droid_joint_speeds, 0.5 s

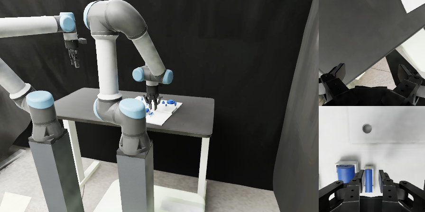R joints -197 -88 137 -140 -90 -6, 394 -231 58, 0 0 -100, -19 -98 0, 24. L joints -204 -118 115 -88 -89 18, 330 253 326, 2 1 -100, -67 -74 -3, 85. Camera -807 -576 585, 90 22 -38, 24 -97 -1

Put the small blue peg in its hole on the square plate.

[-0.02, 0.09, -0.13, 0.05, 0.00, -0.02, 0.72, 0.00, 0.00, 0.00, 0.00, 0.00, 0.00, 0.00]
